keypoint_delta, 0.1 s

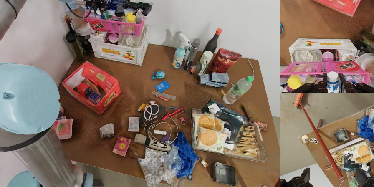R 388 375 -105, 28 88 38, -80 -1 61, 87. L -197 414 715, 9 92 38, -98 0 22, 25. Camera 809, 0 86 52, 100 0 0

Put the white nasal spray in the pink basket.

R500500500504500497496500503 L505506519523501494475501505
